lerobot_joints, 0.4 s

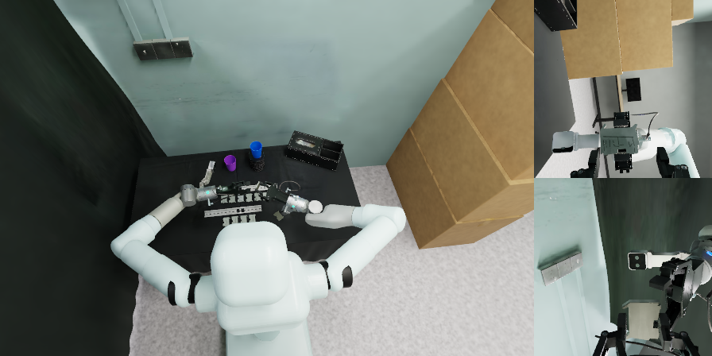R joints 85 57 -124 -106 -110 39 -3, 437 -28 247, 49 87 7, -87 49 -1, 32. L joints -70 51 92 -83 -139 44 -32, 441 28 257, 9 -99 -6, -6 -6 100, 59. Camera -177 -25 1336, 52 -3 -85, -10 -100 -2
{"right_j1.pos": 84.7, "right_j2.pos": 57.1, "right_j3.pos": -123.5, "right_j4.pos": -106.1, "right_j5.pos": -109.7, "right_j6.pos": 39.1, "right_j7.pos": -2.9, "right_grip.pos": 46, "left_j1.pos": -70.0, "left_j2.pos": 50.5, "left_j3.pos": 91.8, "left_j4.pos": -83.3, "left_j5.pos": -139.3, "left_j6.pos": 43.8, "left_j7.pos": -32.3, "left_grip.pos": 85}

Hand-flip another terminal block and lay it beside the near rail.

{"right_j1.pos": 84.5, "right_j2.pos": 57.2, "right_j3.pos": -123.0, "right_j4.pos": -105.9, "right_j5.pos": -109.9, "right_j6.pos": 39.2, "right_j7.pos": -2.6, "right_grip.pos": 31, "left_j1.pos": -70.0, "left_j2.pos": 50.5, "left_j3.pos": 91.7, "left_j4.pos": -83.3, "left_j5.pos": -139.2, "left_j6.pos": 43.8, "left_j7.pos": -32.2, "left_grip.pos": 85}
